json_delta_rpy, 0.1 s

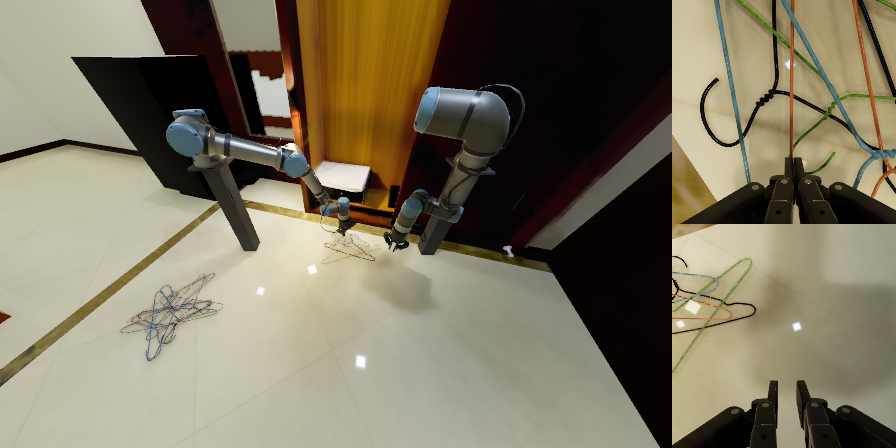R -233 -292 293, 10 4 -99, -51 -85 -8, 20. L 99 -39 46, -3 -3 -100, -71 71 0, 3. Camera -891 -8 1075, 73 2 -68, 3 -100 0

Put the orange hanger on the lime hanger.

{"left": {"position": {"x": -20.3, "y": -2.8, "z": -1.4}, "rotation": {"roll": 0.0, "pitch": 0.0, "yaw": -3.8}, "grip": 0.00}}
